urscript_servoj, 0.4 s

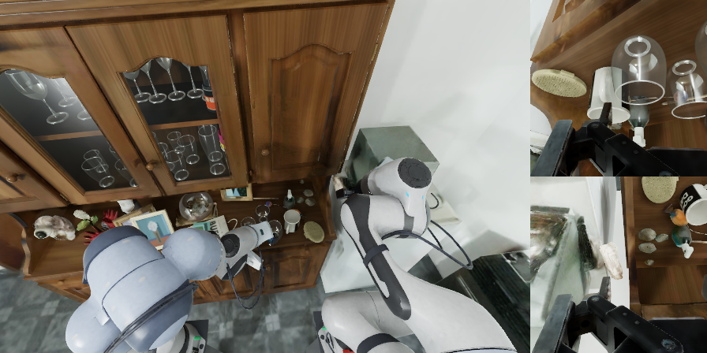R joints -2 -63 -7 -159 -4 126 -6, 350 -354 402, 48 0 -88, -1 100 -1, 88. L joints 58 -11 -106 -163 -6 203 -13, 375 -39 146, 54 -33 -78, 53 85 1, 88. Camera -121 -36 1069, 66 -2 -75, -6 -100 -3
servoj([-0.0331, -1.0959, -0.1228, -2.7793, -0.0717, 2.1949, -0.0999]) # right
rq_move(1) # right
servoj([1.0091, -0.1889, -1.8571, -2.8374, -0.1100, 3.5503, -0.2356]) # left
rq_move(0) # left

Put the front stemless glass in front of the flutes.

servoj([1.3302, -0.3071, -2.1370, -2.7880, 0.0879, 3.6420, -0.4308]) # left
